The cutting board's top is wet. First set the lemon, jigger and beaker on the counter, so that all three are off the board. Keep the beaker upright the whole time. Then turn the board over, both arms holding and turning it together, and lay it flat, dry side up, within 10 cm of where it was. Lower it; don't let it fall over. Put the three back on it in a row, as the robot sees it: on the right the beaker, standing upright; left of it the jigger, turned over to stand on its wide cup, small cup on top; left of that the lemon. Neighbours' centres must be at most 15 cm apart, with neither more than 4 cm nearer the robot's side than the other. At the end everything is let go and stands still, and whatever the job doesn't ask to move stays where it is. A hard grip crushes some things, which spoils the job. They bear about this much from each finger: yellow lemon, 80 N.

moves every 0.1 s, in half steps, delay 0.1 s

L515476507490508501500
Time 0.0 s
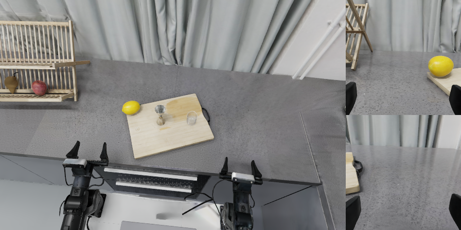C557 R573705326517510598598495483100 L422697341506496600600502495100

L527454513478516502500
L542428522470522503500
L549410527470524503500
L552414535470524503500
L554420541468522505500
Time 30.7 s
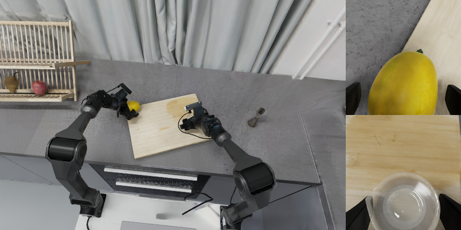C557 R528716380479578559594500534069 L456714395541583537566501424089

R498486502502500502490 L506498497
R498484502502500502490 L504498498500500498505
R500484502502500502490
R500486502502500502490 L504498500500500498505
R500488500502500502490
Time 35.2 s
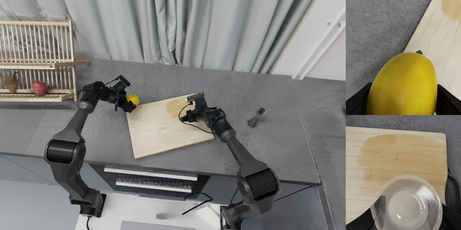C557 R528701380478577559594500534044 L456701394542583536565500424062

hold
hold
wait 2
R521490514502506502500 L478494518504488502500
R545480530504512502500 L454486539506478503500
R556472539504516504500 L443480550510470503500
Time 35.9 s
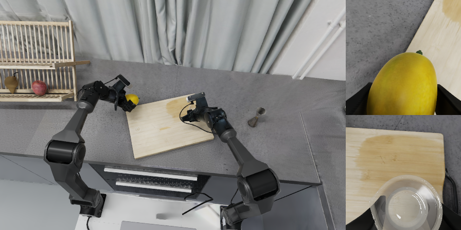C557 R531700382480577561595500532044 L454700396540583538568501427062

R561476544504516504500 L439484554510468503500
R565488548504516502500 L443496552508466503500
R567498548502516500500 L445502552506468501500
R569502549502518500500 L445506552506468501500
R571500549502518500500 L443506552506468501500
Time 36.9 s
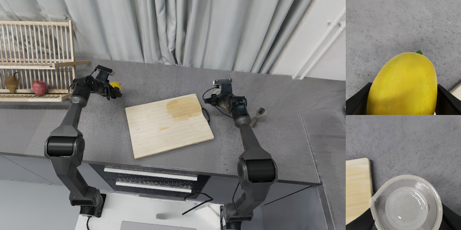C557 R561698400496574567600500506044 L432699412518582555593505463062

R569500551506518499500 L439504554513468505500
R567500550508516499500 L441502554513470505500
R565514548506516499500 L447516552512472501500
R559530544506516499500 L455528549510474499500
R552536541506514501500 L462534546510476499500
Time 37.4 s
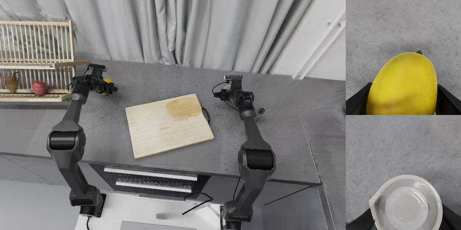C557 R575703409504574567600500495044 L422704420507581558598503483062

R535540529504510502500 L471542533506484501500
R522540520502506500500 L480546522504490504500
R507528511 L485538514505496506500
R503524506 L487530511505500506500
R500514502 L489518511507502507500
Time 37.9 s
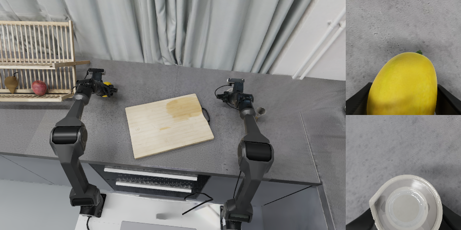C557 R579714412506576565600500490044 L420714422505582557600501491062

R500506502502500500500 L491510511507502507500
L493502511507502507500
R500492504 L493496511509502507500
R500488504504500500531 L493494511509502507527
R500488502504500500531 L491494511509502507527
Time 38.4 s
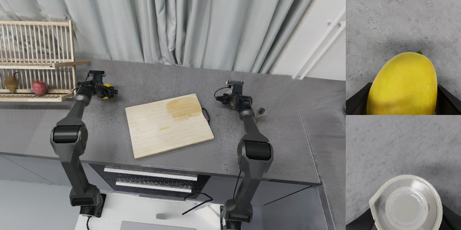C557 R579716412506576564599500490055 L420716422504582556600501491071

R500486504504500500519 L493494509507502507517
R500486504 L493494507507504507500
R500488502 L494496505505504506500
R500490502 L496498502
R500490502 L496498500
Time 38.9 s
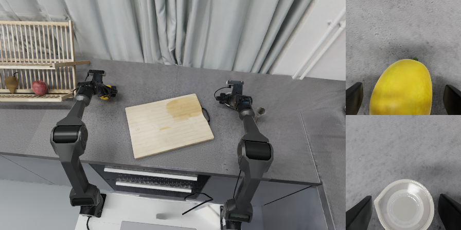C557 R579716412506576565599500490074 L419715423503581559600503490086

R498500484496500500500 L498502480492500501500
R496510464488500501500 L500504462486498497500
R495490448490500501513 L503478447487498495508
R492472439490500501513 L502452441491498495508
R492448437496500500519 L500430442495498494511
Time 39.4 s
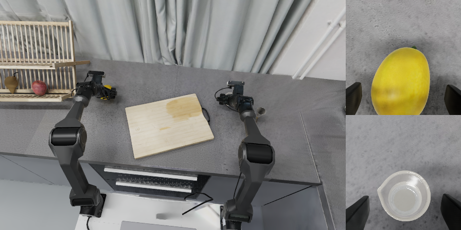C557 R579711407506577564599500490086 L419711417504583556599503489091

R492436437498500500514 L502420441497498494508
R495464454496500500507 L502452458495498494505
R499496472494500501500 L504482476495498494500
R501520486492502501500 L505504491493498495500
R501528490490500501500 L506512495493498495500
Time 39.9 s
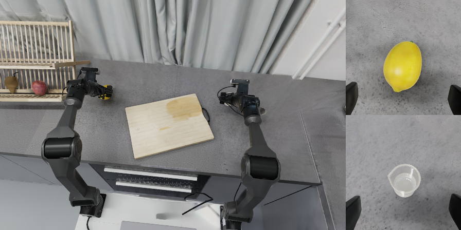C557 R578700400506574566600500490099 L418700411503582558599503490097

R499526492490500501500 L506512495493498495500
R499524492492500501500 L506510497495498494500
R499522494494500501500 L504510498495498494500
R500518498 L504508500
R500510500 L502506500
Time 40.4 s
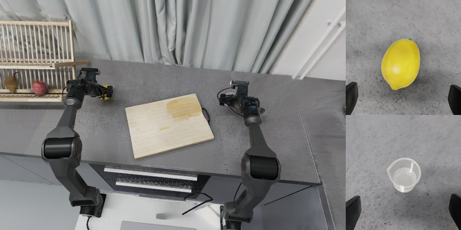C557 R578702399506576564600500490099 L419700410505583556600501491097

R500506500 L500506502
L500504502
hold
hold
hold
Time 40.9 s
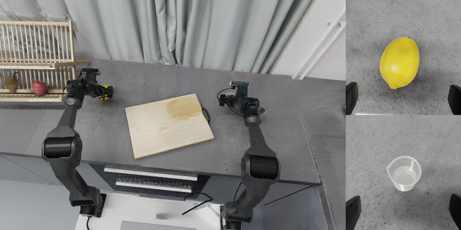C557 R578703399506577564600500490099 L419701410505583556600500491097

R485480516502498498500 L506498497499492506500
R473456531504496498500 L512498495497486510500
R460436544506494495500 L517498492495482515500
R463440536506494497500 L513498493497486514500
R456454541506494497495 L517500492497484510496
R446468548504494500495 L523504492499482506500
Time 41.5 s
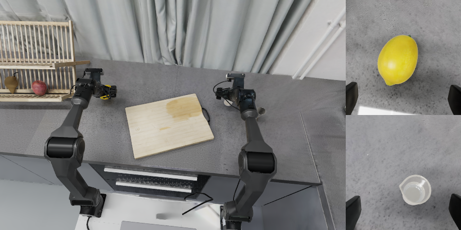C557 R572695406505575565600498494098 L422701409495584554600505502097

R437470557504494500500 L529506491499478506500
R448474543 L521504494499484506500
R443478538504496500500 L523508492496482504495
R438480540504496500500 L527508491498478504505
R434478545506496499500 L531510491498476504500
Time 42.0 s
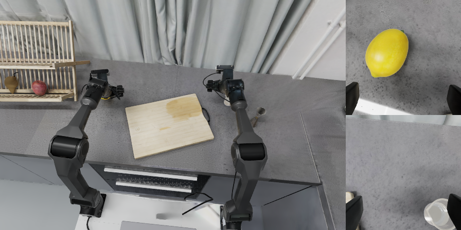C557 R561694417503576565600498497095 L430702408488585551599503517093

R428488541506496501493 L535512492498476502505
R425496538506496501493 L536514494498476502500
R427498535504496502500 L534516495498476502500
R429504531504496502500 L534520495498478502500
R430506527504496502500 L532520495498480504500
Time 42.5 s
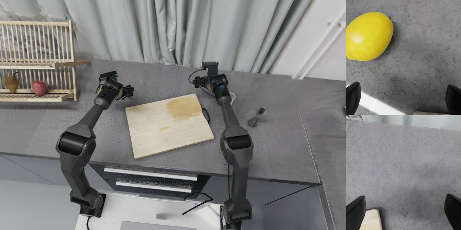C557 R546701426500576565600499500088 L440706407484586548594498534091

R436504523506496501500 L528520495498482504500
R449494515506498501500 L516514496499486506500
R459486510506498501500 L510514495499488508500
R467480507508500501500 L506512495499490510500
R472476505508500501500 L501512494499492510500
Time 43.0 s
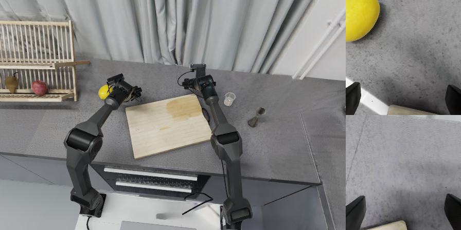C557 R535709429498578563600501502088 L448710407483587545590495544091

R474474503508500501500 L497508494499494510500
R478468502510500501500 L495506494499496510500
R482464504510500499500 L493504495499496512500
R482462504510498499500 L491502495499496512500
R482464504510498501500 L491502495499498512500
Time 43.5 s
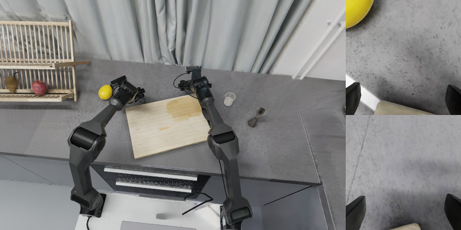C557 R531713430498578563600501502088 L451713407482588544588494548091

R484466502508498501500 L491502495499498512500
R486462501510500501500 L489500495499498512500
R490458501510500501500 L485496495499498514500
R492452501510500501500 L483494496499500514500
R494452503510498499500 L481492494499502514500
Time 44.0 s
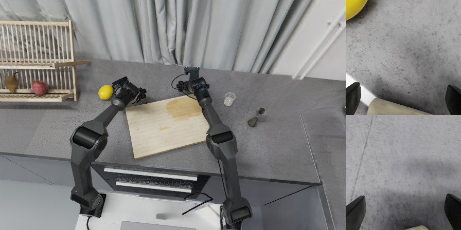C557 R529714430498578562600501502088 L452714407482588544587493549091

R496452500510498499500 L481492494499502514500
R498452498510500499500 L481492494499502514500
R498458498508500499500 L483494496499502512500
R498468498506500499500 L490496497499500508500
R500482498 L494496497
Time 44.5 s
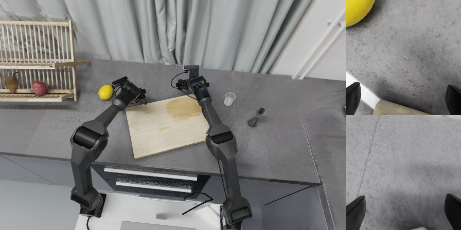C557 R529710430498576565600501503088 L450714406478587543587498549091

R502492500 L498498498
hold
hold
hold
hold
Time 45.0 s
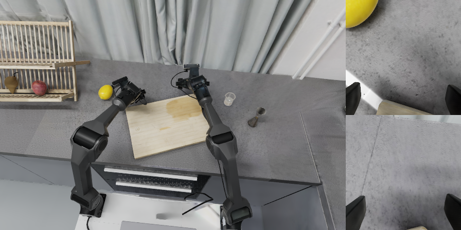C557 R529708430498576566600501503088 L450713406477587543587499549091

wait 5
R500532498494500499500 L506518495493500493500
R498564496486500499500 L513536489484500485500
R498588496484500498500 L511546491483500488500
R497604494481498496500 L505550493483500494500
R495586494486498497500 L500538498488500497500
R491554489492498499500 L505528491492500499500
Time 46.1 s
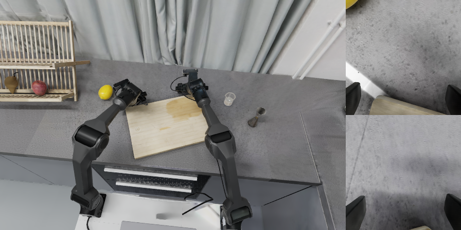C557 R529722429500581558600499503088 L451720405481591536587499549091

R488528479 L513520485494498499500
R486522465494500499500 L524512479496498496500
R487526455489500495500 L530508475496498496500
R484532443485502495500 L535516472493500495500
R483538435481506496500 L539524472491502495500
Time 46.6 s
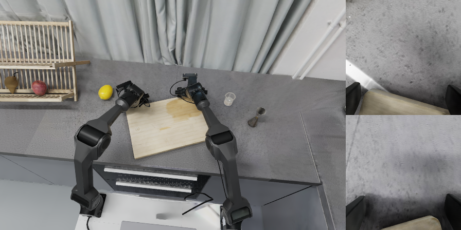C557 R528723425500581558600500500088 L455721403481592535588500547091

R494546424475508494500 L533524469489506493500
R506552415471508493500 L532524463489508493500
R511556406467510493500 L534524454487512491500
R512558398463510494500 L533522450487514491500
R513562394461512494500 L535524448485516491500
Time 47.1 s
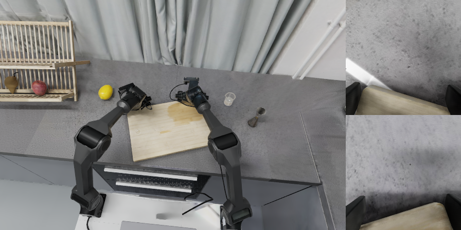C557 R530722415504585553600500492089 L458721399483593533590501543091

R513564390461512494500 L535524448485516491500
R513566386459514494500 L535524446485518491500
R512566382459512494500 L537526446483518492500
R512568380457512494500 L537526444483518492500
R512568380455512494500 L536526442483518494500
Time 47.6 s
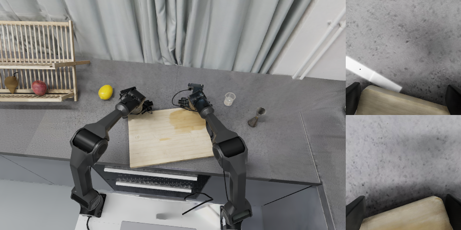C557 R534722400508590544598500481089 L461722392489595530594501534091

R510570378455514494500 L538526440483518494500
R510570376453514495500 L540528438483518494500
R509570372453514497500 L540528438481518494500
R509570370451514497500 L540528436481516492500
R509568370453512497500 L540528436481516492500
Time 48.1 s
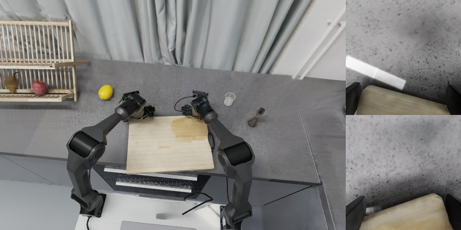C557 R538722386511594533596499471089 L464722385492596527597501524091

R507566371454512499500 L540528436481516492500
R506562381456510498500 L540526440481514494500
R503558391460510498500 L539524444483514494500
R503556409464508498500 L531524453485510493500
R504554423468506499500 L526524461485508491500
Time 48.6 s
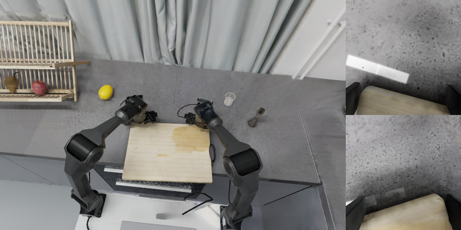C557 R540722373510597523593499464089 L467722379494597523599502515091

R514546442470502499500 L510518475487506493500
R524540457472500499500 L495512488489504493500
R530524477480498498500 L486502503493502495500
R531506491486498499500 L479492514497502494500
R527508491488498497500 L485492512
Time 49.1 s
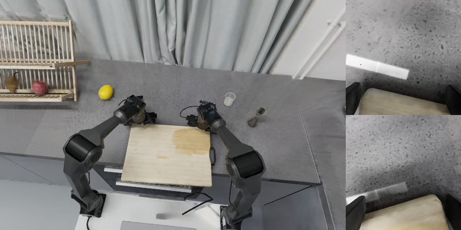C557 R543722372508598521593500463089 L465722379497598521599501511091

R523470494502498502500 L483458510509500491500
R523436494513496505500 L480426506517500486500
R519454490508496503500 L488440503513500487500
R511492489 L496472498505500491500
R505524487488498499500 L502500498499498494500
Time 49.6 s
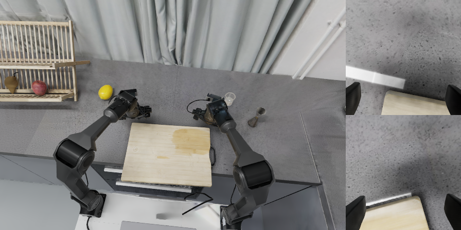C557 R546708373505594533594508465088 L461711382501595531599496509091

R503536490486500499500 L506508495497498494500
R503536490486500499500 L506508495497498494500
R501534490486500497500 L506508495495498494500
R501528490488500497500 L506508497498498496500
R501518490492500499500 L506506499
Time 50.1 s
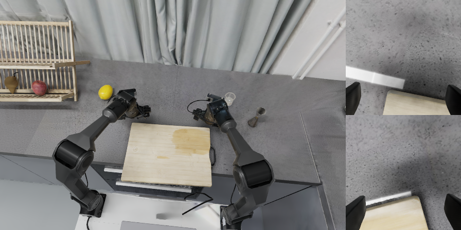C557 R547711373505596529594506465088 L461711382502595530599495510091

R501508494 L504506500
R502502496 L504504502
L502502502
hold
hold
